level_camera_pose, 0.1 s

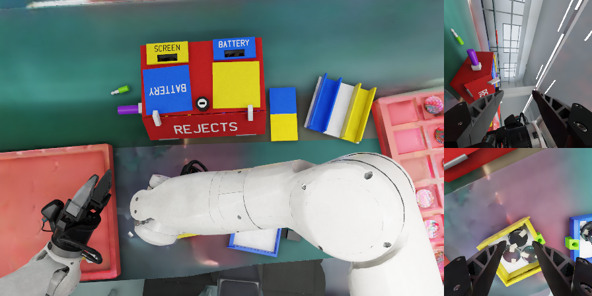R -127 815 -54, 0 100 0, 94 0 -35, 48. L -284 696 2, 49 -26 83, -13 -97 -22, 54. Camera 868, -5 99 9, 100 5 0
R468704237500600500594500465048 L429674250549474583487403478054

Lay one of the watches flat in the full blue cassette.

R470704236500600500594500466048 L429674250549474583487403478055
